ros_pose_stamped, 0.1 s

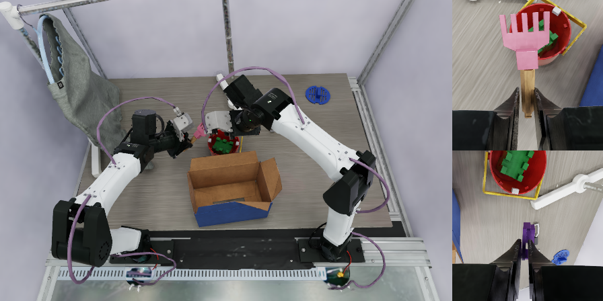R 326 -31 231, 36 31 -88, 91 11 41, 7. L 324 152 159, 51 -71 -49, -84 -54 -9, 14. Camera -175 17 950, 51 1 -86, -1 -100 -2
right_pose: {position: {x: 0.3263, y: -0.0308, z: 0.2308}, orientation: {x: 0.622, y: 0.743, z: 0.244, w: 0.038}}
right_gripper: {position: 0.0072}
left_pose: {position: {x: 0.3236, y: 0.1520, z: 0.1587}, orientation: {x: 0.748, y: -0.432, z: 0.460, w: 0.208}}
left_gripper: {position: 0.0142}

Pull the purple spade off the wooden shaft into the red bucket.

right_pose: {position: {x: 0.3536, y: -0.0068, z: 0.2057}, orientation: {x: 0.695, y: 0.673, z: 0.250, w: -0.035}}
right_gripper: {position: 0.0000}
left_pose: {position: {x: 0.3167, y: 0.1557, z: 0.1691}, orientation: {x: 0.662, y: -0.499, z: 0.536, w: 0.157}}
left_gripper: {position: 0.0000}
